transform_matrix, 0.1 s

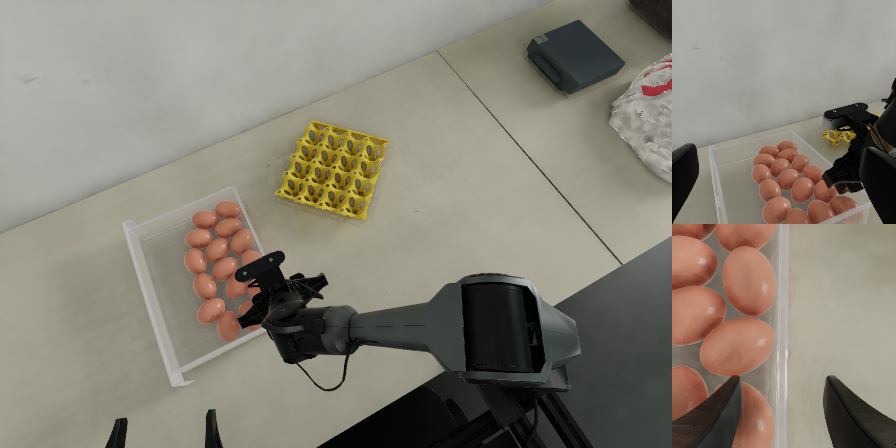R 306 18 64, 50 0 -87, 0 -100 0, 49. L 167 205 247, 92 -39 -1, -39 -91 -11, 99. Camera 117 -13 755, 35 -17 -92, -46 -89 -1
right matrix: 0.868 -0.002 0.497 0.306 -0.004 -1.000 0.003 0.018 0.497 -0.005 -0.868 0.064; gripper: 0.049
left matrix: -0.031 -0.388 0.921 0.167 -0.110 -0.915 -0.389 0.205 0.993 -0.114 -0.014 0.247; gripper: 0.099

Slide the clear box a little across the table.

right matrix: 0.872 0.003 0.490 0.305 0.000 -1.000 0.007 0.017 0.490 -0.006 -0.872 0.061; gripper: 0.048
